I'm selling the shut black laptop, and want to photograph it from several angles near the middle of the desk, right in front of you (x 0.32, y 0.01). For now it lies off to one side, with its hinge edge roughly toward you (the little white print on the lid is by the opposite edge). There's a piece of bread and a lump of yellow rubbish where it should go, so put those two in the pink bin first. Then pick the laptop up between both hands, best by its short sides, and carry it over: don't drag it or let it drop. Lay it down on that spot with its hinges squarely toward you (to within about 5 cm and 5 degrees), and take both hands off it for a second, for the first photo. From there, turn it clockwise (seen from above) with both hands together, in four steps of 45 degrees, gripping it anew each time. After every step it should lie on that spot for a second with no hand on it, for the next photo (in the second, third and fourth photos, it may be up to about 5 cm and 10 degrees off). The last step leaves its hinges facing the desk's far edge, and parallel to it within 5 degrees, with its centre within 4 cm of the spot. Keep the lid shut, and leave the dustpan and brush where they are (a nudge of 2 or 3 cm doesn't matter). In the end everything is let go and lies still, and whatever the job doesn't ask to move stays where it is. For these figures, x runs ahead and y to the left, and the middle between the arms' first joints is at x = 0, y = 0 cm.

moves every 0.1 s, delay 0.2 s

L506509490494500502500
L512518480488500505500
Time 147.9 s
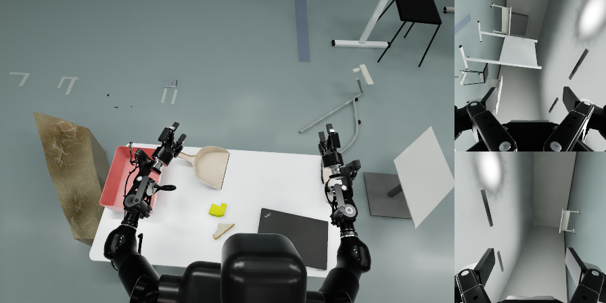C561 R603731406488476596500403476088e611747281 L460738408548488587481402496088e415746289

L514523475486501506500
L513523475486500506500
L513525476486500506500
L514525476486501505500
L513526477486500505500
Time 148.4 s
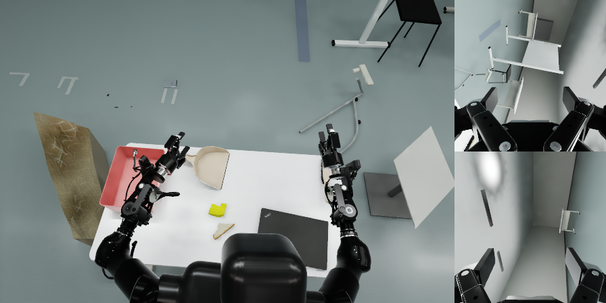C561 R603731406488476596500403476088e611747281 L466749398547513587490402520088e410745284

L513526477486500506500
L514526477486501506500
L513525478486501506500
L513524479486500505500
L513524479486500505500e497485511
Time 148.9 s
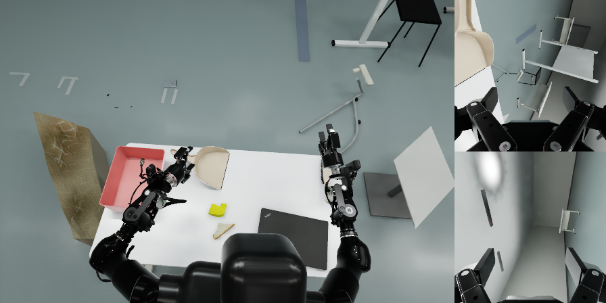C561 R603731406488476596500403476088e611747281 L471762387545537581499409542088e408743283

L514524479486501505500e498482513
L511523480487501507500
L512524480486501506500
L515525479486501505500
L515524480486500505500e508486519
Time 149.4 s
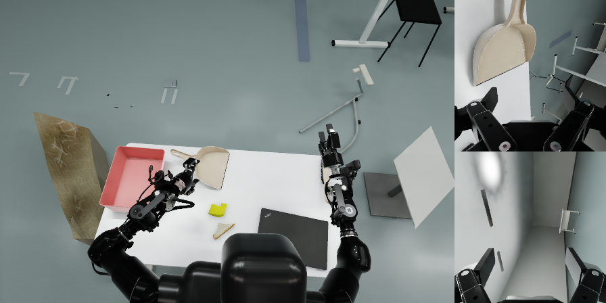C561 R603731406488476596500403476088e611747281 L476776376539562568508424564088e408738288

L514525480486500506500e508482521
L510523483487500507500
L512524481487501506500
L513524480487501505500
L513524481486500506500
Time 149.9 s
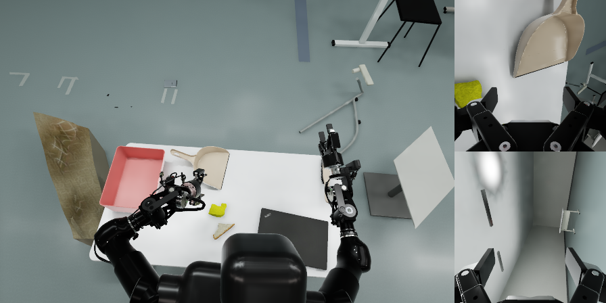C561 R603731406488476596500403476088e611747281 L483791364531583547515447583088e414732298

L513524481486500506500e522482523
L513522482487501506500
L507512491493501504500
L508511491494500503500
L508514488492500503500
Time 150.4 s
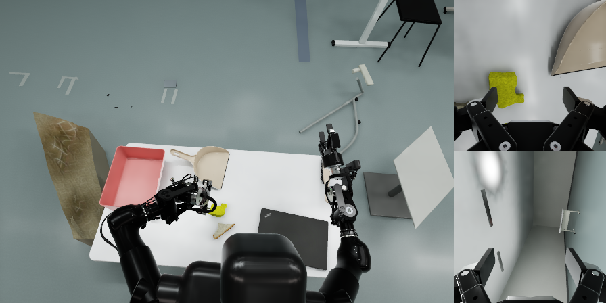C561 R603731406488476596500403476088e611747281 L488803354523593527520468593088e423725307

L509515486491501503500e519491512
L505507494496500502500
L504505497498500502500
L505507494496500502500
L505507492495501502500e514490508
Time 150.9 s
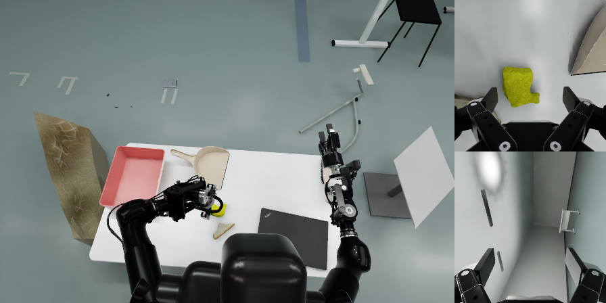C561 R603731406488476596500403476088e611747281 L490808349518597517520479596088e429723311

L504505495496501502500e513488507
L502503499
L504504497498500501500
L504505494497500501500e511492505
L503505494497500502500e513490506
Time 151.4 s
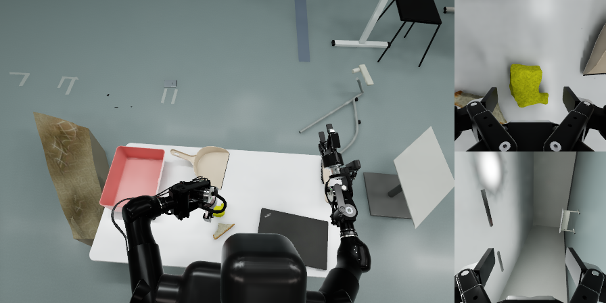C561 R603731406488476596500403476088e611747281 L492811346516598511521486597088e434720313

hold
L501500502
hold
hold
hold
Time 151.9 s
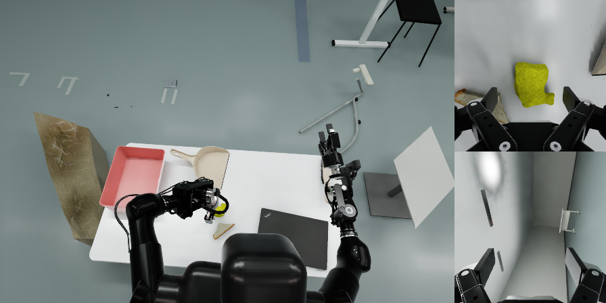C561 R603731406488476596500403476088e611747281 L493812345514599508521489597088e437718314

hold
L501503500
L501506500
L500508499
L500506499e506492502
L500506499e508490503
L499505503
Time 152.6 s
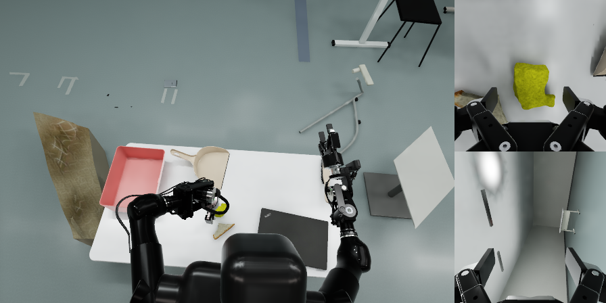C561 R603731406488476596500403476088e611747281 L493814344514599508521489597088e438719314

L499506501
L500507500
L500508499e508494502
L500506499e510490503
L499504502
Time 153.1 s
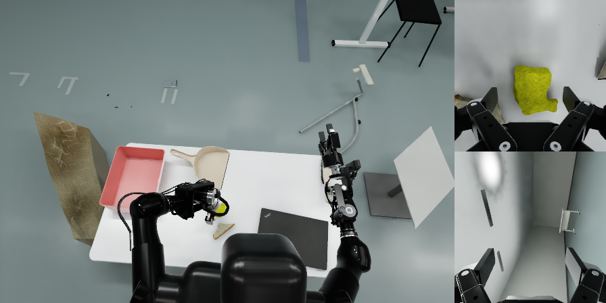C561 R603731406488476596500403476088e611747281 L493818344515599507520490597088e441718315

L499506502
L500508500
L499507499e508496502
L500505500e509493502
L499502502
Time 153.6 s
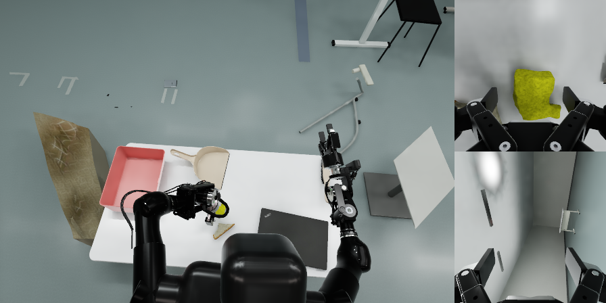C561 R603731406488476596500403476088e611747281 L493821344514599508521489597088e443717316

L500502501
L500503500
L500504499
L500505499e507497501
L500505499e508496501
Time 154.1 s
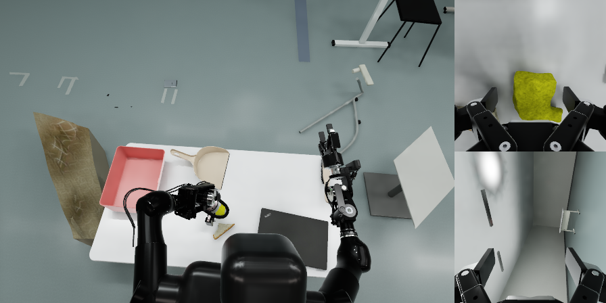C561 R603731406488476596500403476088e611747281 L493822345514599508521489597088e446715316

L500502502
L500500500
L500500500
L500499500
L499499499
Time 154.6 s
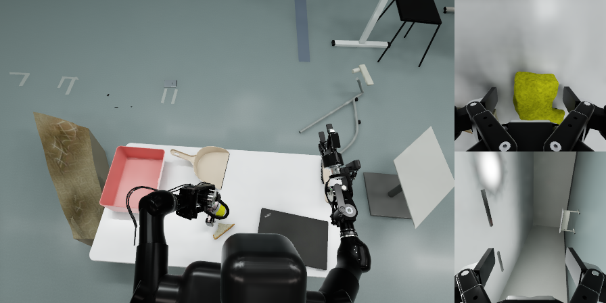C561 R603731406488476596500403476088e611747281 L493823344514599508521489597088e448714316

L499500499
L498495500499500500491
L497490501499500500491
L497491501499500500460
L499497500500500500460
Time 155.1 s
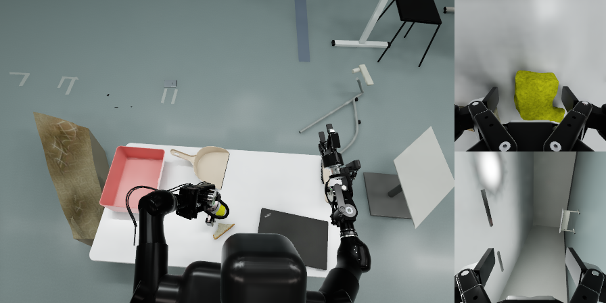C561 R603731406488476596500403476088e611747281 L493821345514599507521490597080e448714316

L500500499500499500460
L499500499500499500460
L500500499500500499460
L500500499500500499460
L499500500500500500460
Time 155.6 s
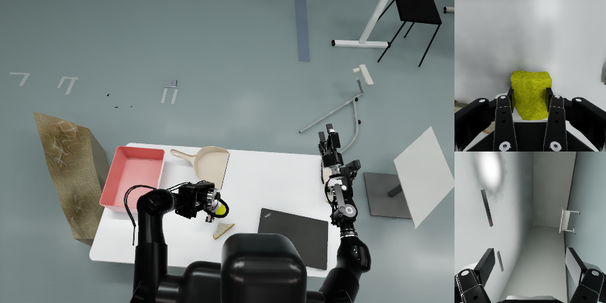C561 R603731406488476596500403476088e611747281 L493820345514599507521490597041e447712316

L499493500
L500485500
L496470503
L491460504e492464496
L493472506e496473497
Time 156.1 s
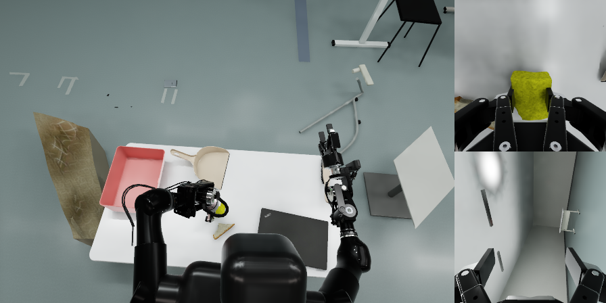C561 R603731406488476596500403476088e611747281 L492816344514599507521490597041e446709316

L497489504
hold
hold
hold
hold
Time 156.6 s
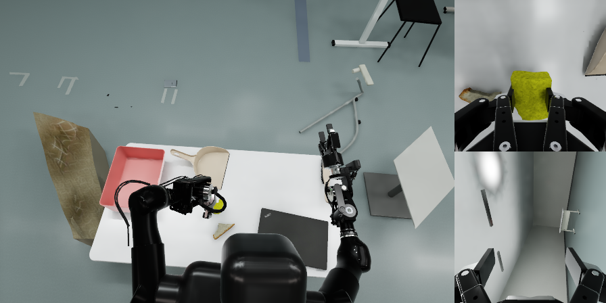C561 R603731406488476596500403476088e611747281 L490808345514599507521490597041e443701315

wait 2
L489493506501499500490
L478486511502498501490
L471482515504498502490
L473482514504498501490
L473482513503498501490
L472482513503498501490e490482491
L472482514504498501490e491481491
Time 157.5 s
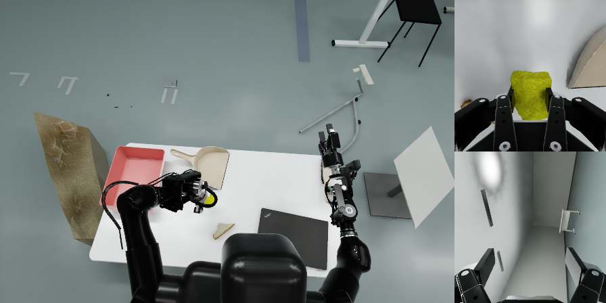C561 R603731406488476596500403476088e611747281 L480801351513598512519486597041e437695312

L472481515504498501490
L473481515504498501490
L472482515504497501490
L472483515504497501490
L471483515504498501490
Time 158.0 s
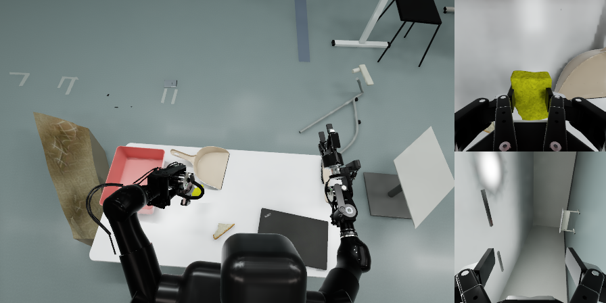C561 R603731406488476596500403476088e611747281 L465791358511598519515480597041e431688308

L471483515504498501490e495488492
L470484515504497501490e497489492
L470484517504497502490
L470485516504498502490
L470487515504498501490
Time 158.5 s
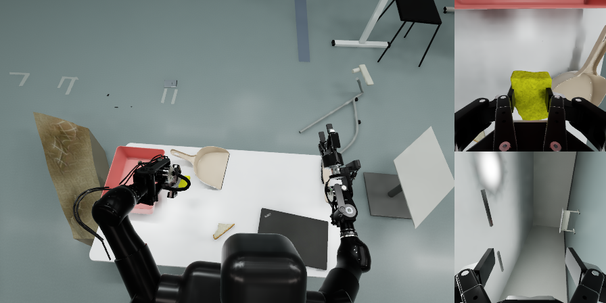C561 R603731406488476596500403476088e611747281 L450784365508596525512474596041e427683304

L469488515504497501490
L468490515503497501490e498497497
L468491516503498501490e501498499
L467494516504498502490
L468496516504498502490
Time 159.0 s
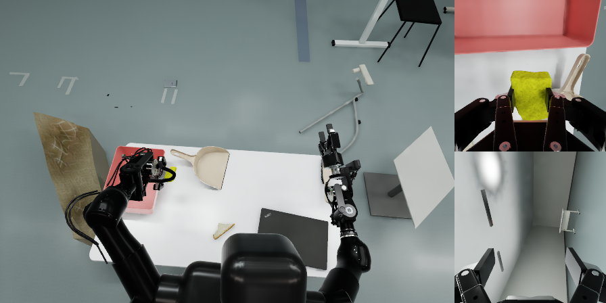C561 R603731406488476596500403476088e611747281 L437779372506595531509469595041e424683301

L467502515503497502490
L467506514503497502490
L469513512503498502490
L469517512503498501490
L473522511503497501490e503520510
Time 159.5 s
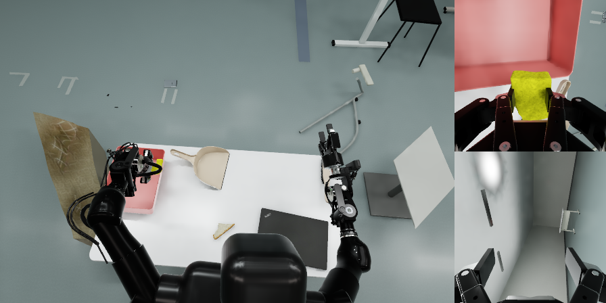C561 R603731406488476596500403476088e611747281 L422778381503593537507463593041e422687303

L477526510503497502490e505522511
L482530507502499503490
L484533506503498502490
L489535504503498501490
L491536502502498501490
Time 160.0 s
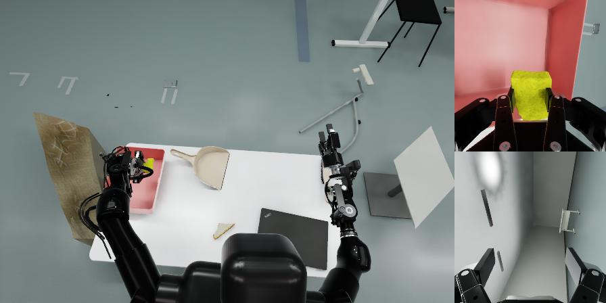C561 R603731406488476596500403476088e611747281 L410789386499590543504457590041e423697307

L494537502502498501490
L495537501503498501490
L497538500503499501490
L498538499502499501490
L500524499501499501521
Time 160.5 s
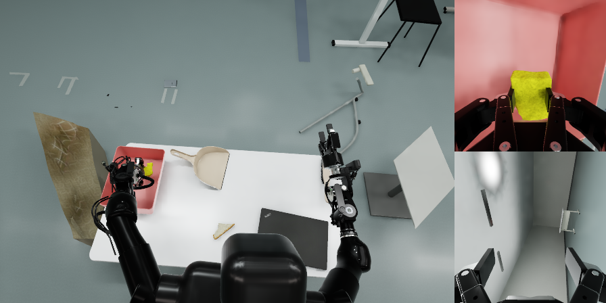C561 R603731406488476596500403476088e611747281 L406808389496587549501451587041e424712309

L501510498500500500521
L501501501500500500518
hold
hold
hold
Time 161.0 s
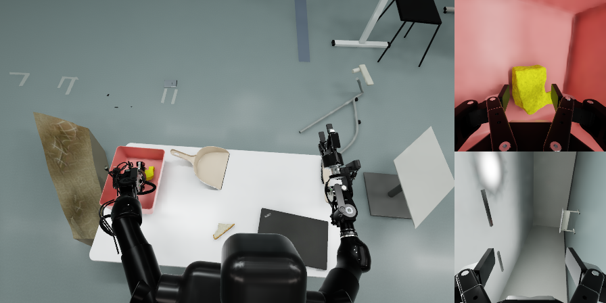C561 R603731406488476596500403476088e611747281 L405814388495587550501450587060e425717309

hold
L500485500
L500470500
L499453502
L502448501
L508447499
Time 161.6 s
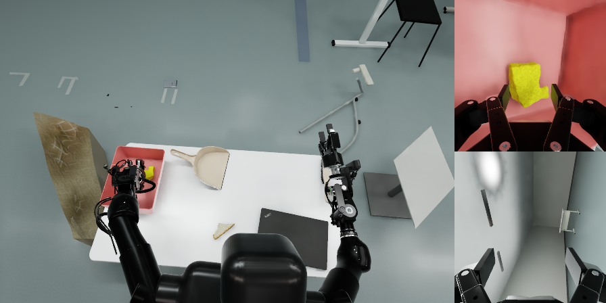C561 R603731406488476596500403476088e611747281 L406805388495587549501451587060e423709308

L514449496e488458482
L511469498e490476487
L505487502
L500499499
hold
